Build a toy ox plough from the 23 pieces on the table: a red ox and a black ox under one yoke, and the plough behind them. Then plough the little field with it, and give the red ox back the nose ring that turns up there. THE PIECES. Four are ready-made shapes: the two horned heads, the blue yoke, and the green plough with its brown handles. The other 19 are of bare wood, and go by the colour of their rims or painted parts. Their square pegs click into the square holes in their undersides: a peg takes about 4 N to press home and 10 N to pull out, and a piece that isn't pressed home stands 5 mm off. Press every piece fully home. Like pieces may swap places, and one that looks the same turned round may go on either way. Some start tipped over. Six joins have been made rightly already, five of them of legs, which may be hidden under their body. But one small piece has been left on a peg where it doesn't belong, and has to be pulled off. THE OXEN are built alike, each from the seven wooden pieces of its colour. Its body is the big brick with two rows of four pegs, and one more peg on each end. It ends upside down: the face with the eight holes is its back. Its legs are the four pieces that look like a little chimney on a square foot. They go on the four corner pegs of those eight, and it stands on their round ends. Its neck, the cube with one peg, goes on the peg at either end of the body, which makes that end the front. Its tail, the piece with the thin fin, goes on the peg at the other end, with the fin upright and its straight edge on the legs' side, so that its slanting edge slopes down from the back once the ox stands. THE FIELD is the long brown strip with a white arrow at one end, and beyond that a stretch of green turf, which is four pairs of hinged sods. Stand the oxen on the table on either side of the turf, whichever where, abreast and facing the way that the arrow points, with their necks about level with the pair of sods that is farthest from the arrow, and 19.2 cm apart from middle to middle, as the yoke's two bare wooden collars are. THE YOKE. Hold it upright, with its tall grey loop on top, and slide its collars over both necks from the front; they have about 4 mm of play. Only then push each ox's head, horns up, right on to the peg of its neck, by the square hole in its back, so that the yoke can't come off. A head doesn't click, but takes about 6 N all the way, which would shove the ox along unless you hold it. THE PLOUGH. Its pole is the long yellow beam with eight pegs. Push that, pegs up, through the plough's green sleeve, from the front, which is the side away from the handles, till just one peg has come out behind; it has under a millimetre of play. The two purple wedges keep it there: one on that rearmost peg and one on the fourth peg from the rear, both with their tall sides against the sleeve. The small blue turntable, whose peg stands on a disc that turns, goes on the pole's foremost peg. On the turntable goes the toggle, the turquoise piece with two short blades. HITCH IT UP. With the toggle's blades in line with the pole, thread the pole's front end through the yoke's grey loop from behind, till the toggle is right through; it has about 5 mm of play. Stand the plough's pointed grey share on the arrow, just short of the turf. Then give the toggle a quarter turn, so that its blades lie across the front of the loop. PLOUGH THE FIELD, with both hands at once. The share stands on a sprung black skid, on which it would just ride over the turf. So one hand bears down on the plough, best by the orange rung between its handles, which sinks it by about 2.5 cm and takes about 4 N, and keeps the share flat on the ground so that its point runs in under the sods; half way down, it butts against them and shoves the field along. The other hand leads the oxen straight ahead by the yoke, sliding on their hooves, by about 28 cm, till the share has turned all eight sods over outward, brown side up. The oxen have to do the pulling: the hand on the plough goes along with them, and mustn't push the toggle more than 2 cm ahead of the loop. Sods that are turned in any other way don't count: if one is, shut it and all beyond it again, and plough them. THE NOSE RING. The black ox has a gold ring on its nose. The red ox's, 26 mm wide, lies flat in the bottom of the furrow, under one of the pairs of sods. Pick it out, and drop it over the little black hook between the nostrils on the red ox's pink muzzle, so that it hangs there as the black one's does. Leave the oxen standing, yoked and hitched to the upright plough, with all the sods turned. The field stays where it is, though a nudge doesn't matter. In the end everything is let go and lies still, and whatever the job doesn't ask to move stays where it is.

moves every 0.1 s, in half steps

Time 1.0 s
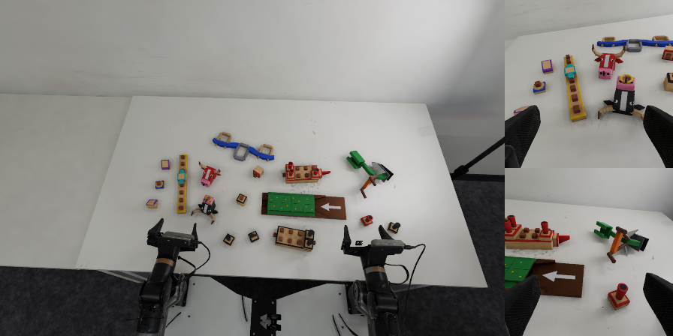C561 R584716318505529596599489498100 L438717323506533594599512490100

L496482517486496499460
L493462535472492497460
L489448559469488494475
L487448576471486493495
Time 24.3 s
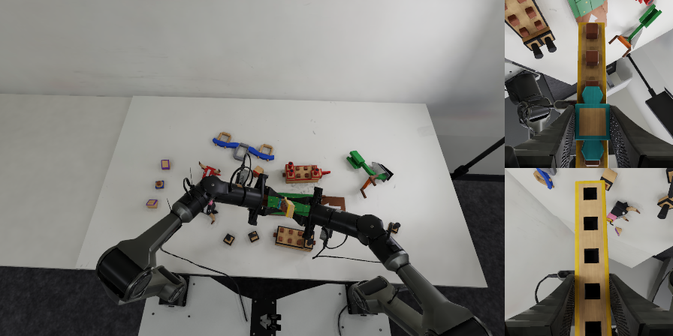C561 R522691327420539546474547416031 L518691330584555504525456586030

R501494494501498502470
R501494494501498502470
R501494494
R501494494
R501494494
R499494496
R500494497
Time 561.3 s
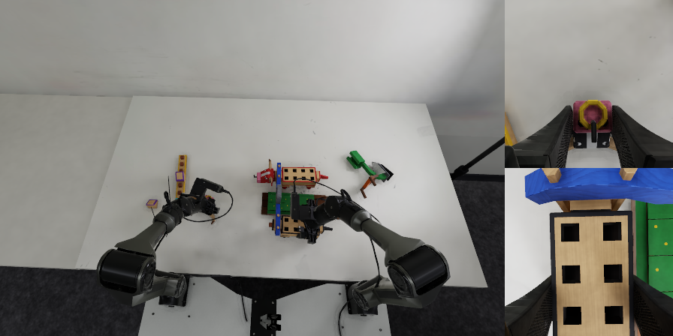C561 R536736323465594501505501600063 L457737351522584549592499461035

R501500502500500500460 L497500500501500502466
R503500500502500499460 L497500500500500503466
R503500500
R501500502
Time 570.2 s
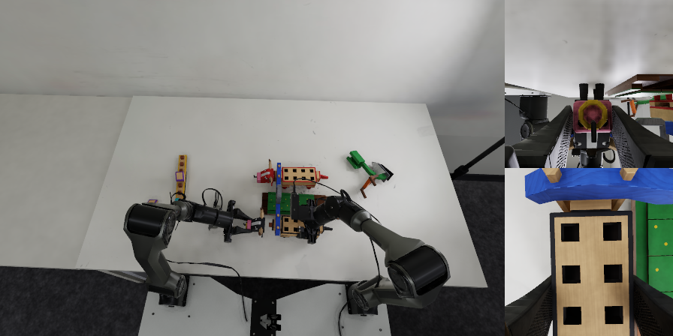C561 R536736323466594501505501600063 L494739327585552493508501600035

L513500503
L514502501
L513504503
L505504503
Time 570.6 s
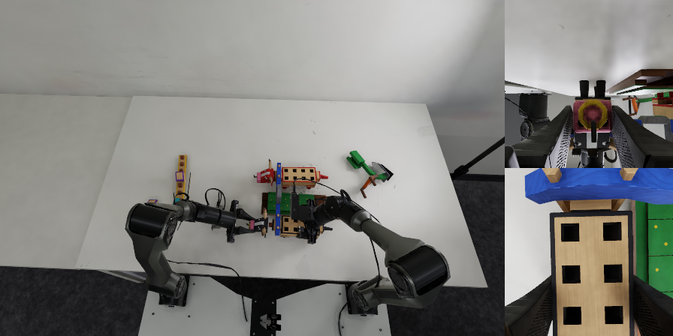C561 R536736323466594501505501600063 L497738326586551493508500600035

L499506506
L498506504
L498506504
L497506503
L497506503
L498506504
L497506503
L495506504
L495506504
L495506504
L497506505
L495506504
L497506503
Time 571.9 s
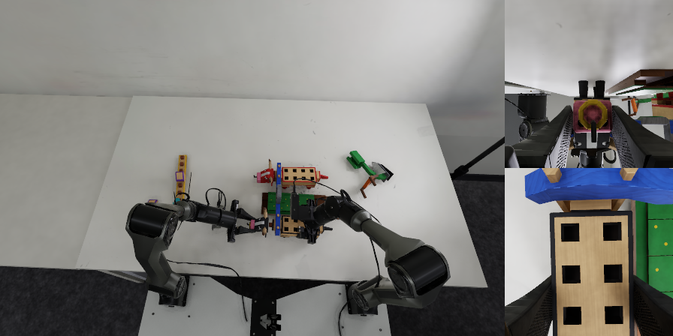C561 R536736323466594501505501600063 L497738327585552493508501600035

L497506503
L497504503
L503506503
L505506503
L504506505
L501506504
L500504503
L500504503
L501504502
L500504503
L500504503
L498504501
L498504501
hold
L498504501
L498504501
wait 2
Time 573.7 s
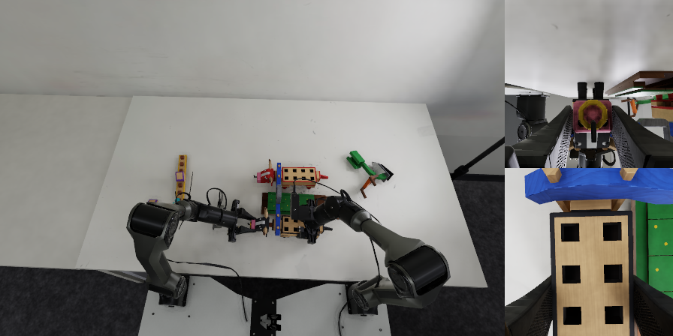C561 R536736323466594501505501600063 L498739327585552493507501600035

hold
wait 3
L503500500
L506500501
L508500501
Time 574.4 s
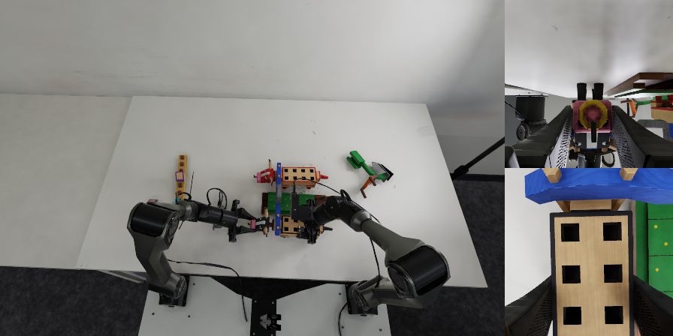C561 R536736323466594501505501600063 L498739327585552494507501600035

L510500500
L510500500
L512500498
L512500498
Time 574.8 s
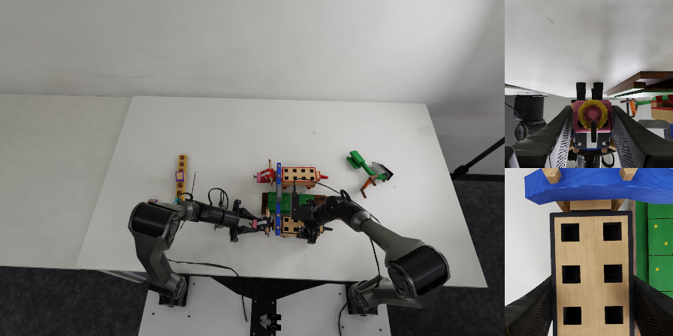C561 R536736323466594501506501600063 L499739327585552494507501600035

L507500499
L506500498
L504500499
L504500499
L504500499
L504500499
L504500499
L504500499
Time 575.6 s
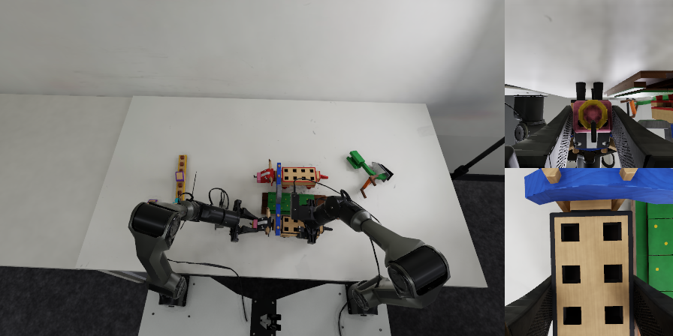C561 R536736323466594501506501600063 L499739327585552494507501600035

hold
hold
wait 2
R494496502500500503490 L507496496500500497490
R487492503501500504490 L513492494499502496490
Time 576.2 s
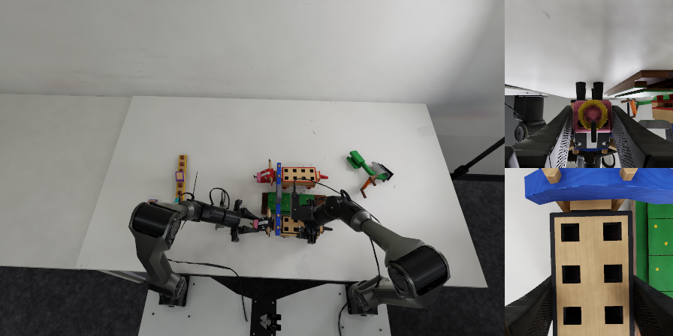C561 R536736323466594501506501600063 L500739327585552494507501600035

R484488506502500506490 L518488493501504494490
R480486507502502509490 L519484492499504493490
R475484508503502510490 L522482492501506492490
R471482509503502510490 L526478491500506490490
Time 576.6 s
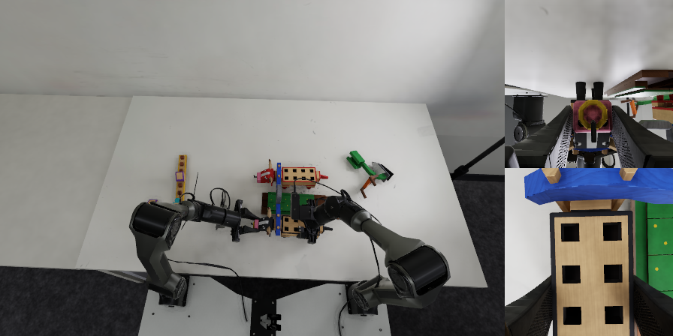C561 R536736323466594501506501600063 L500739327585552494507501600035

R472482507503502510490 L525478490500506490490
R472482507503502510490 L524480491500506490490
R472482507503502510490 L522480489500506490490
R471482509503502510490 L522480489500506490490
R472482507503502510490 L522480489500506490490
R471482509503502510490 L524480491500506490490
R472482507503502510490 L522480489500506490490
R472482507503502510490 L522480489500506490490
R471482509503502510490 L522480489500506490490
R471482509503502510490 L522480489500506490490
R483490504502500506490 L515488493501504494490
R493496501501500502490 L507494496500502497490
R494496499 L506496498
R500500497500498500490 L503500500500500500490
R506504495499498498490 L500504500500498503490
R511506494497498497490 L497508503
R512508493498496494490 L494510502
R509508492 L494508502
R509506492 L495508504
R503502495499498498490 L500504500
R495498497498498501490 L504498499500500500490
R495498497 L504498499
R497500497 L504500499
L504500499
hold
hold
hold
L504500499
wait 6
R492496499500500503490 L507494496500502497490
R486492502501502504490 L512488495500504497490
R480488504502502506490 L515484493499506496490
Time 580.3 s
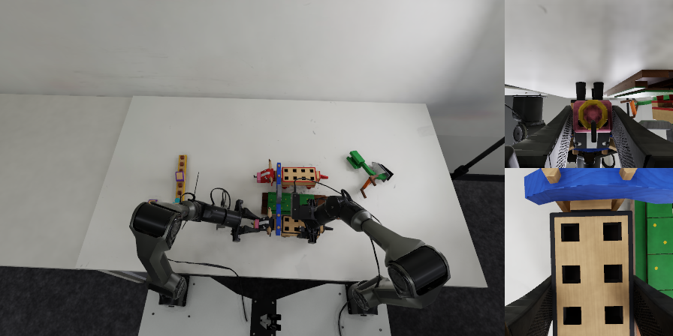C561 R536736323466594501505501600063 L501739327585553494507501600035

R475486505502502509490 L519480492501506494490
R472484507503502510490 L521478491501508494490
R468482508505502512490 L522476489501508492490
R468482508503502510490 L522476489501508492490
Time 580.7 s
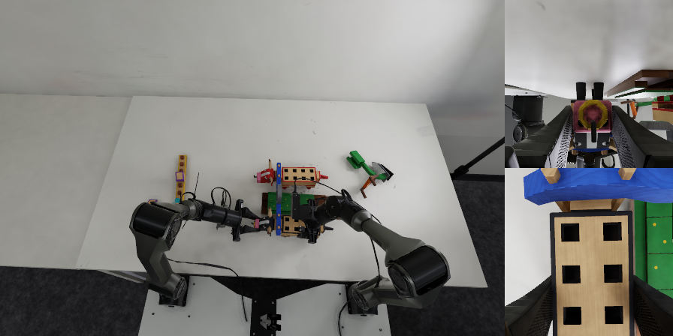C561 R537736323466594501506501600063 L501739328584553493507501600035

R470482507503502510490 L521476488501508492490
R470482507503502510490 L522476489501508492490
R470482507503502510490 L521476488501508492490
R470482507503502510490 L521478488502508490490
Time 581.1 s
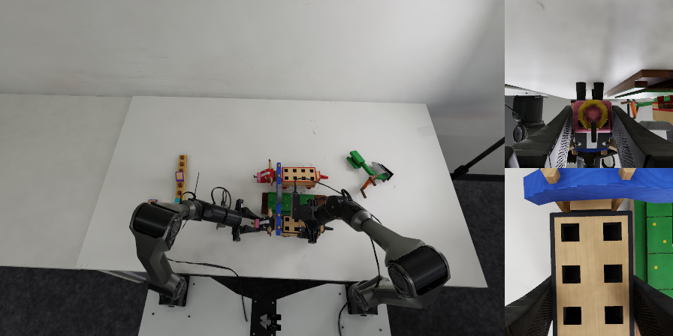C561 R537736323466594501506501600063 L501739328584553493507502600035

R467482507503502510490 L521478488502508490490
R470482507503502510490 L521476488502508490490
R470482507503502510490 L521476488502508490490
R468482508503502510490 L521478488502508490490
R470482507503502510490 L521478488502508490490
R468482508503502510490 L521478488502508490490
R468482508503502510490 L521478488502508490490
R468482508503502510490 L521478488502508490490
R470482507503502510490 L521478488502508490490
R480490504502500506490 L512486493502506496490
R490496500500500503490 L506494495502504499490
R492496499 L505496496
R497500497500498500490 L499500498501502502490
R503504495499498498490 L496504501
R508506494497498497490 L493506501501500504490
R509508492 L491508502
R509508492 L491508502
R508508491 L491508502
R501502494 L497502500
R493498495498498501490 L502496499503502500490
R495498497
R496500498
R496500498
R496500498
R495500497
R496500495
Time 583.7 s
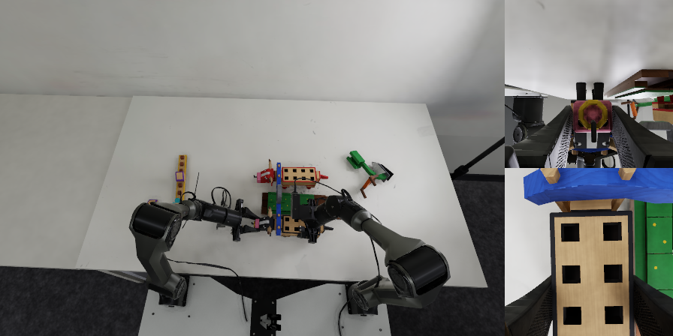C561 R537736323466594501505501600063 L501739328584554493507501600035

R497500497
R497500497
R497500497
R496500495
R497500497
R497500497
R497500497
R497500497 L519506489498508494490
R497500497 L539514481498514488490
R497500497 L549518475498530486490
R492500496 L557518468498546486490
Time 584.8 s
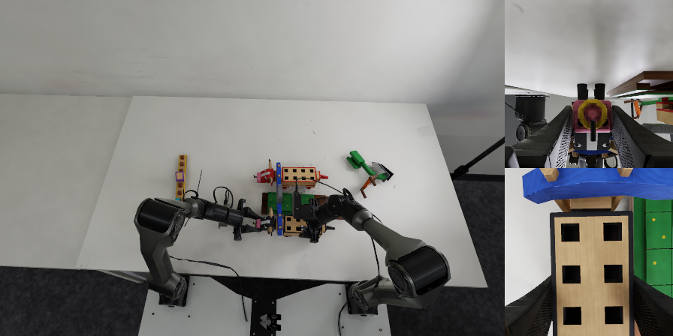C561 R539736324467594500505501600064 L503740328585551489512501599035

R486500496 L562518459496556485490
R481500495 L500500500500500500490
R479500497 L500500500500500500490
R478502495 L493498495
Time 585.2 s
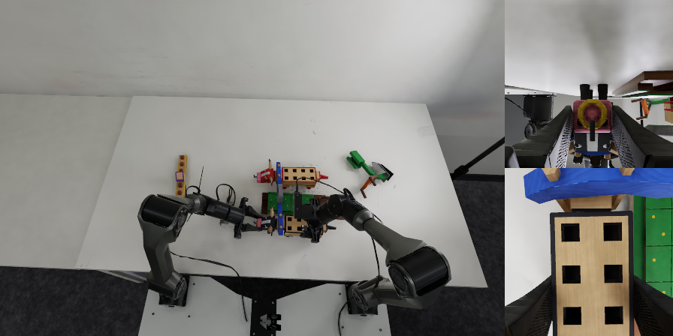C561 R539736324467595500505501600064 L504741329585551485517501598035

R481500495
R481500495
R481500495
R481500495
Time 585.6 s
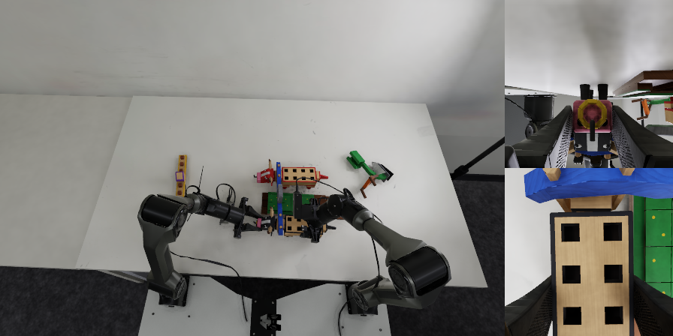C561 R539736324467595501504501600064 L503740329585551484518501598035

R481500495 L495496497497494500490
R481502495 L491492495498488501490
R482502497 L486490493498484504490
R487500497 L488488495498482504490
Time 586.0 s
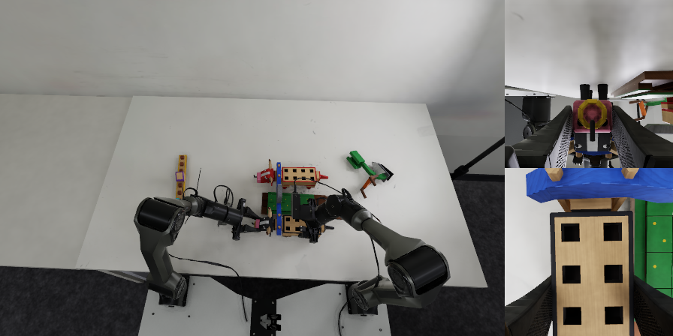C561 R537736324466594500503501600064 L501740328584553488514501599035

R490500498 L493490498498484501490
R496500498497506503490 L497492500497488500490
R499500498496506501490 L501494502497492497490
R499500498496506501490 L501494504497494497490
